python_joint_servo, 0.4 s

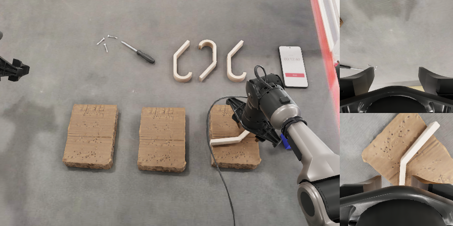R joints 14 113 -84 -6 68 61, 374 -227 90, 0 -5 -100, 70 71 -3, 50. L joints 21 124 -110 -25 57 48, 526 418 162, 55 -18 -81, 30 95 -1, 85. Camera 15 -15 868, 47 0 -88, 1 -100 0
right.servo_j([0.253, 1.972, -1.472, -0.108, 1.184, 1.072])
right.gripper.move(0.050)
left.servo_j([0.366, 2.172, -1.917, -0.444, 0.992, 0.834])
left.gripper.move(0.085)

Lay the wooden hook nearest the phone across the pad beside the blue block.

right.servo_j([0.243, 2.025, -1.449, -0.105, 1.070, 1.084])
left.gripper.move(0.086)
